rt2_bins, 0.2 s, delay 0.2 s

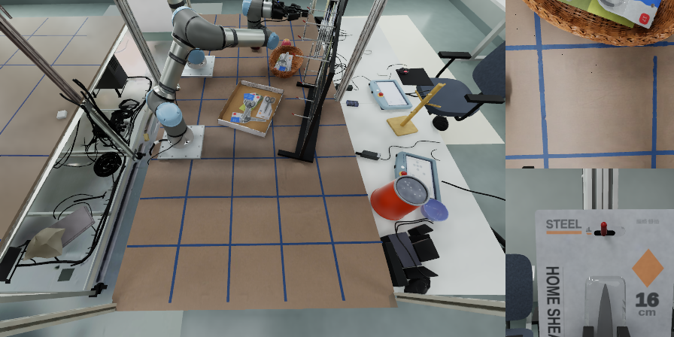R 705 73 480, 97 -24 0, -24 -97 0, 16. L 469 371 354, 0 0 -100, 0 -100 0, 87. Camera 433 -1113 997, -1 48 -87, 100 -1 -1

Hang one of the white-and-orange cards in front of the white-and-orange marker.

0 136 126 128 128 127 126 255 128 128 128 128 128 128 1
